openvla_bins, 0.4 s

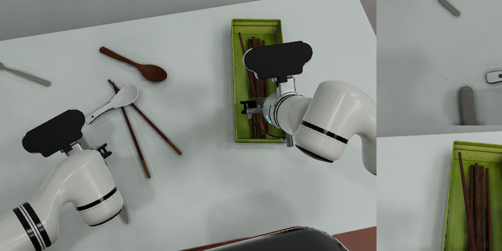R 137 -46 773, -7 -13 99, 99 -13 6, 6. L -208 63 803, -27 -6 96, 84 -50 20, 15. Camera 781, 0 -38 -92

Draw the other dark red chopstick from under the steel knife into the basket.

130 120 132 127 133 142 0 128 128 128 128 128 128 0
